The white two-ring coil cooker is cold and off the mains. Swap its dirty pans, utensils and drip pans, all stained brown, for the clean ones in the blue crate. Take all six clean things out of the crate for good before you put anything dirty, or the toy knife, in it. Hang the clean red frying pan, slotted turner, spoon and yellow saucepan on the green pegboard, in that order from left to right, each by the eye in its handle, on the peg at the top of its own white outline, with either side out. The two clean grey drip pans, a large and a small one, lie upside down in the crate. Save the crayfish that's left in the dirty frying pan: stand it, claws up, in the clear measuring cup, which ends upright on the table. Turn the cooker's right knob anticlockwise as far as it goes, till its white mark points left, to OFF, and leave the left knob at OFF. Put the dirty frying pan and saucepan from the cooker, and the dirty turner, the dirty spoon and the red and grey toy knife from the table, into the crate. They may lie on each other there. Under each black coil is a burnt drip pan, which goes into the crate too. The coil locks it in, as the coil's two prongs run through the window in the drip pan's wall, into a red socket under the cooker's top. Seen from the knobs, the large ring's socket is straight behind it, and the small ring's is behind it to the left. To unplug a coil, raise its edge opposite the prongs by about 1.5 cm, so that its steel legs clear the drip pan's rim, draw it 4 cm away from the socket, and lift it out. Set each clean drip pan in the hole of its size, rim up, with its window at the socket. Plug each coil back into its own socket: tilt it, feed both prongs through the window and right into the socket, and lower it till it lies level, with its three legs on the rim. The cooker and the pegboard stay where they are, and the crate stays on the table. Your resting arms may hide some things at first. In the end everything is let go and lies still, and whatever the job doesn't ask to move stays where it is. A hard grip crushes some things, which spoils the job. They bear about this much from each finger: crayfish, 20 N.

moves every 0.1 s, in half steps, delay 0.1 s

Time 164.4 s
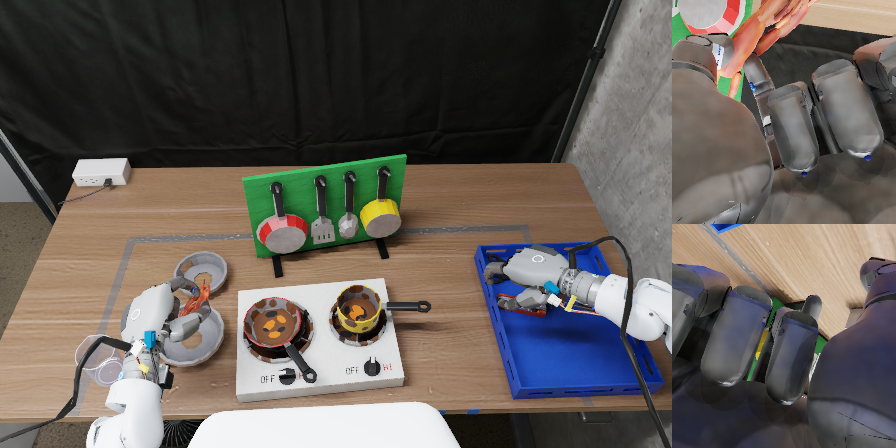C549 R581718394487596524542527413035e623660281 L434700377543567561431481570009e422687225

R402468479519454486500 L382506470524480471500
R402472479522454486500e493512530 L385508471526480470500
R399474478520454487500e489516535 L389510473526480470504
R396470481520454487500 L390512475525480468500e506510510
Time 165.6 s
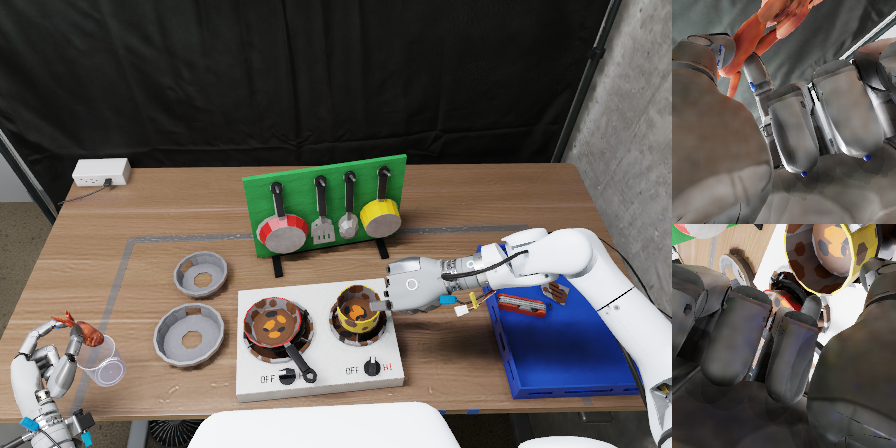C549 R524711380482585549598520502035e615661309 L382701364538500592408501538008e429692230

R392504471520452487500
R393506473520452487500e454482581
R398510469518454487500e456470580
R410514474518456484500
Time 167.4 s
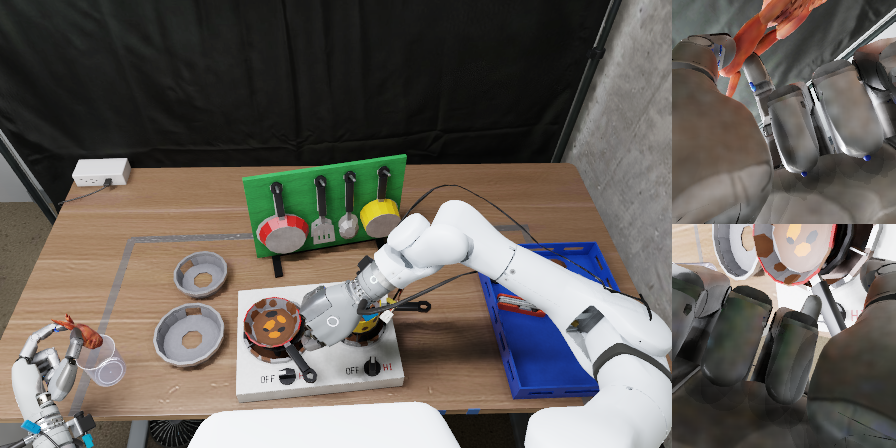C549 R494715372469578554586500550035e599657333 L382705364538500592408501538008e429694233

L498554501
L498558501
L498558501
L499558503
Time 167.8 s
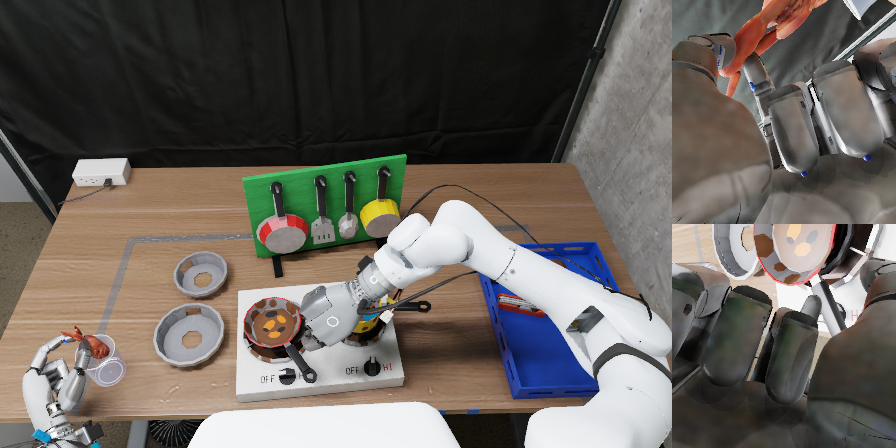C549 R494715372469578554586500550035e599657333 L382716364538500592408501538007e429697239

L498556504
L498544504
L497534502
L497520502
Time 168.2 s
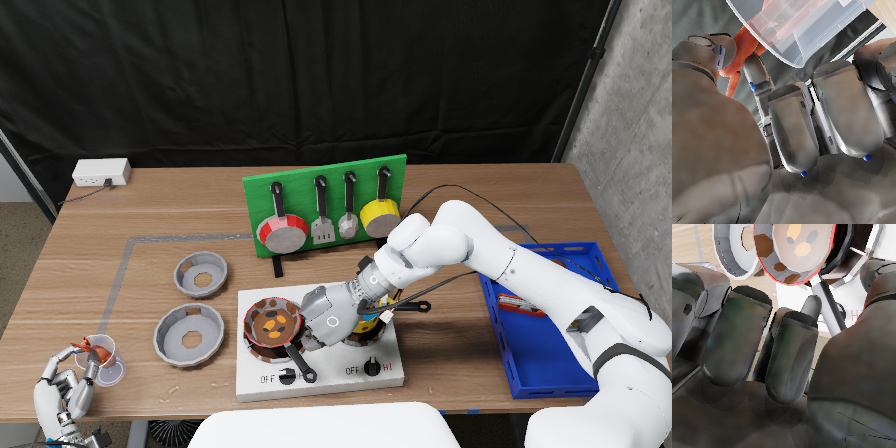C549 R494715372469578554586500550035e599657333 L382725364538500593407501538007e428699245

L497512502
L498504501
hold
hold
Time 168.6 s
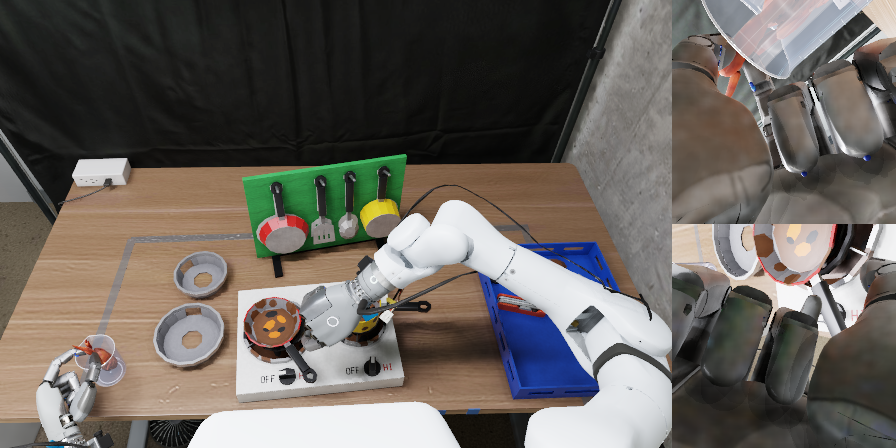C549 R494715372469578554586500550035e599657333 L382727364538500593407501538007e428699248

hold
L500500500500502500540
L500500500500502500540
L500500500500500500524
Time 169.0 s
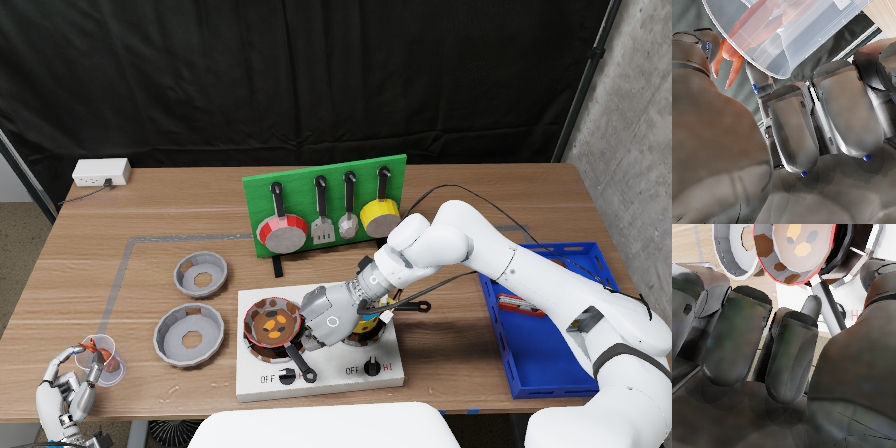C549 R494715372469578554586500550035e599657333 L382726364538500592408501538040e428699248

L500500500499500498508
hold
hold
hold
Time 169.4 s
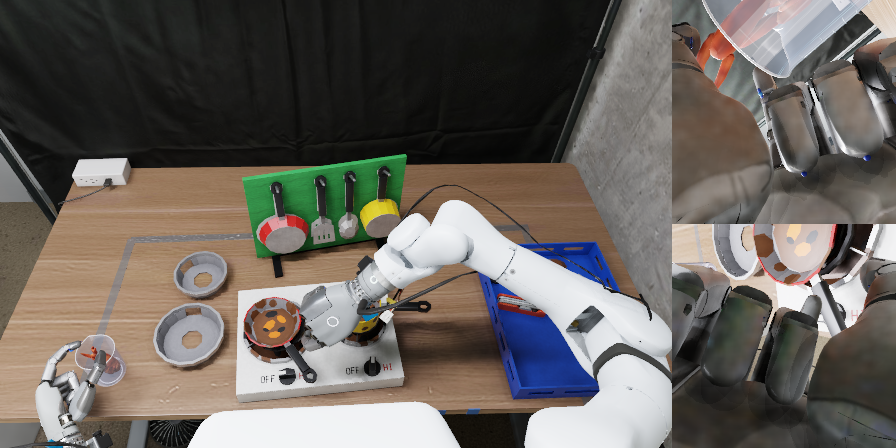C549 R494715372469578554586500550035e599658333 L382726364538500592408502538047e428699247

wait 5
R493506493500498500500
R487514487
R471528473498496501500
R463542464497494499500e485508507
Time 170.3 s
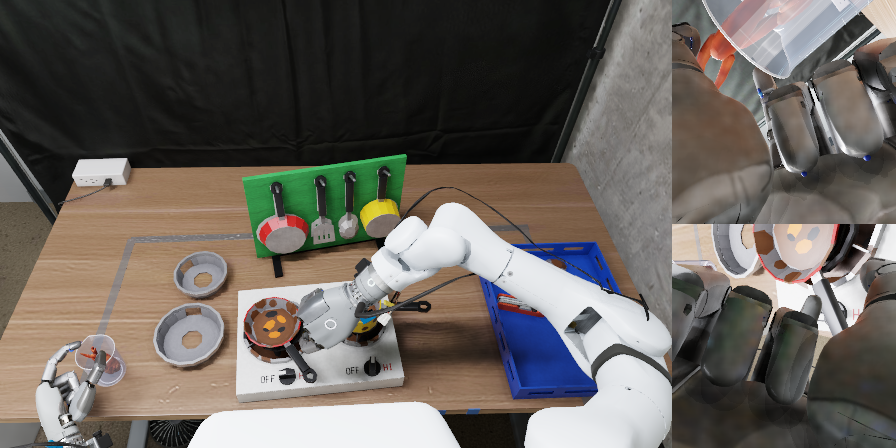C549 R491717370468577555586499551035e598659333 L382726364538500592408502538047e428699247

R458548460497492499500e483506511
R463550467499494498500
R470546486
R475542497
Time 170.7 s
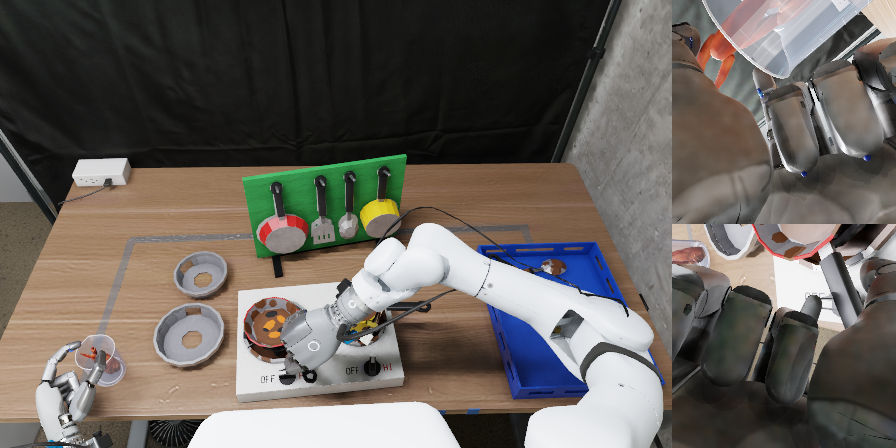C549 R484726365466578553584499555035e594661335 L382726364538500592408502538047e428699247

R483536506
R486528509
R493518507e491494508
R495510503e495492508
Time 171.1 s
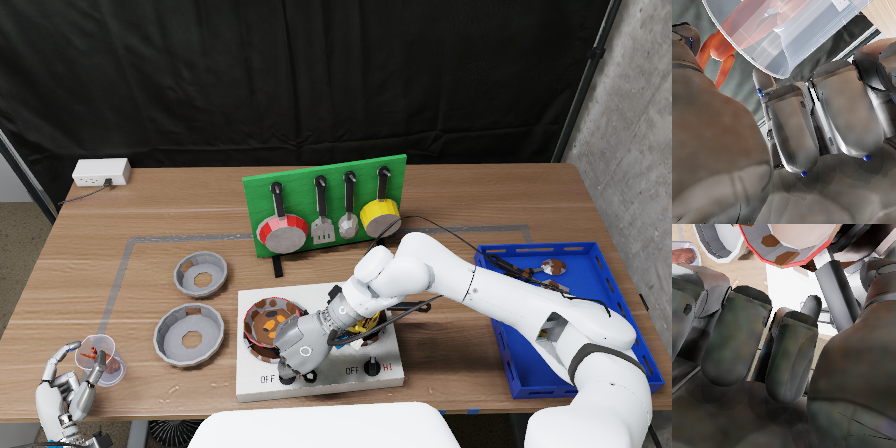C549 R481732366466578552584500555035e591663336 L382726364538500592408502538047e428699247

R499504503500498500466
R501504502500498500466
R501502502500500500487
R501502502500502500487
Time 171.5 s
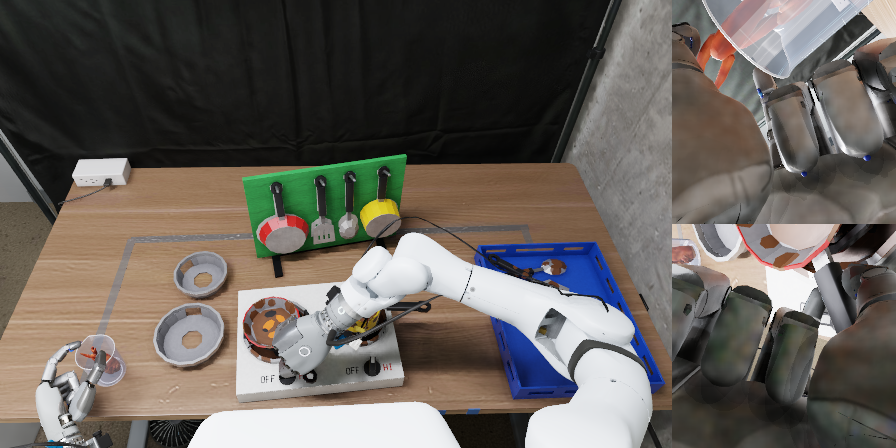C549 R480732367465578552583500556016e591662336 L382726364538500592408502538047e428699247

R501502502500502500487
hold
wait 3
R501488502 L499492498
R501476502 L499484494
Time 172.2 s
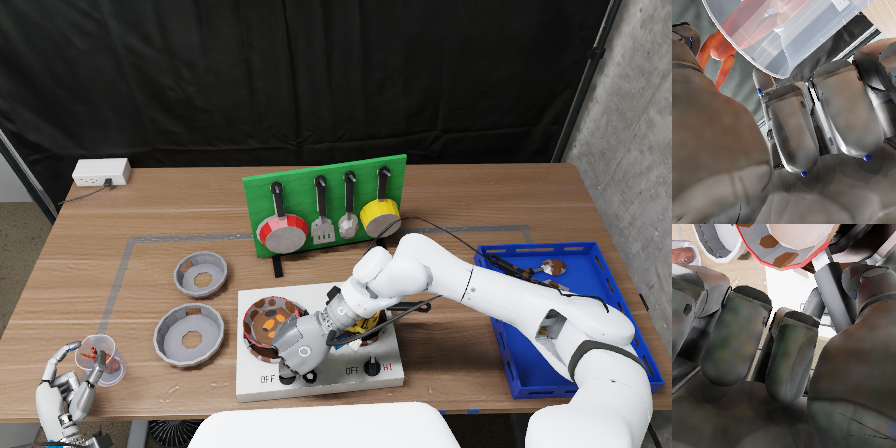C549 R481732367466578552584500555016e591662336 L382726364538500592408502538047e428699246

R500452507502504503490 L495468484
R499434513506508506490 L491456478
R505434527510520512490 L488450474
R508442535513530518490 L489452471
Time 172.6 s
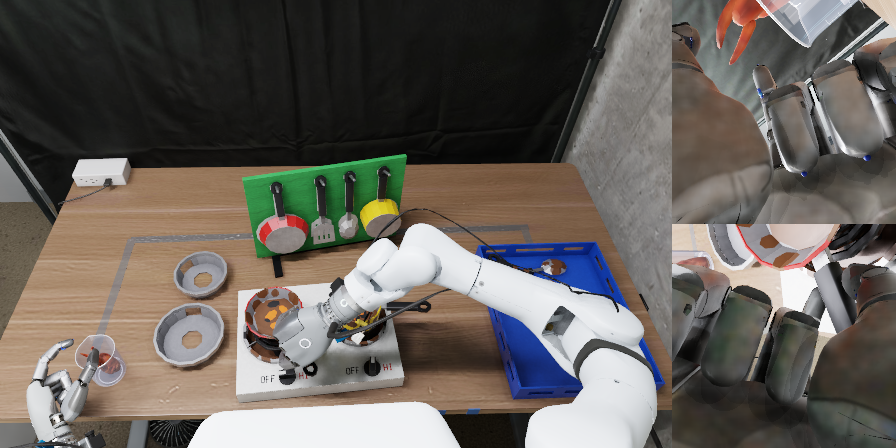C549 R481722369467575557588502548016e595661334 L381718361539500592408503539047e428696239

R521454541514538519490 L491464478
R527458542513542520490e559506439 L494474483
R537462548512546519490e556502439 L497488492
R544464548511546517490 L498494497
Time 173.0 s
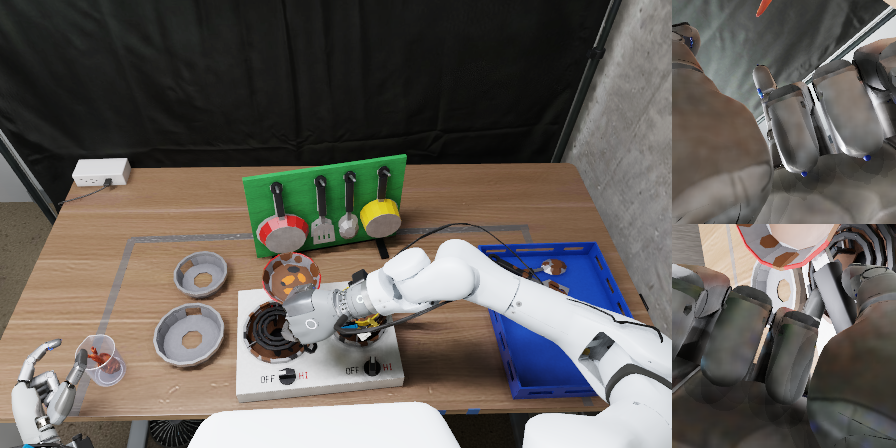C549 R487713380479565573598510519016e605662323 L380713358539500592408502539047e428694233

R552468552510546515490
R555472558510546515490
R562478565507548515490
R566482567504548514490
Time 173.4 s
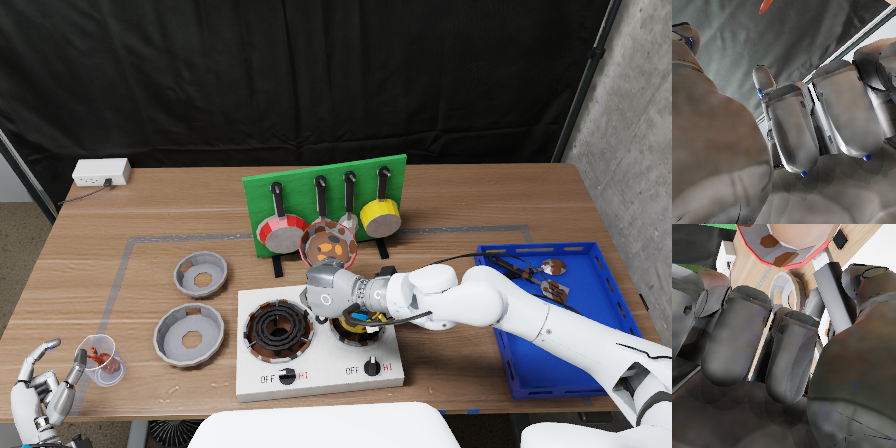C549 R499707393500558581597520486015e612663314 L380713358539500592408502539047e428694233

R575488571503550512490
R580490568502550511490
R589496562501550509490
R595498561501548509490
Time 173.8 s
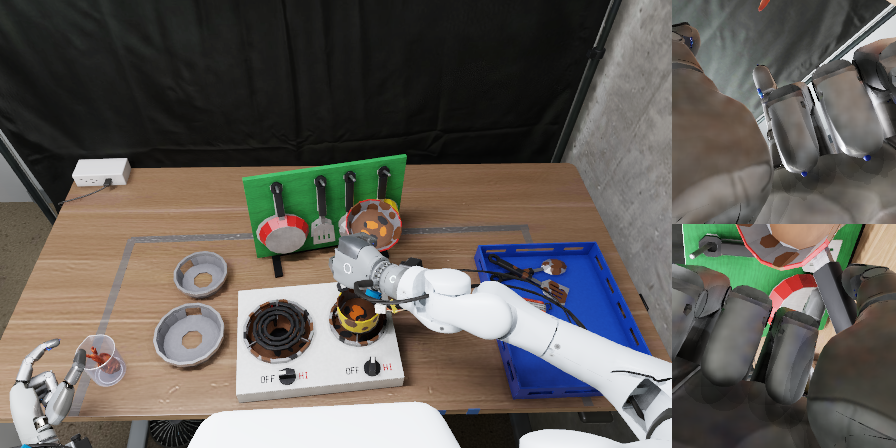C549 R517706408526557578584527452015e614665309 L379713358538500592408502538047e428694233

R600504550499548510490
R605508543499550510490
R607514532498550508490
R610516525496550509490
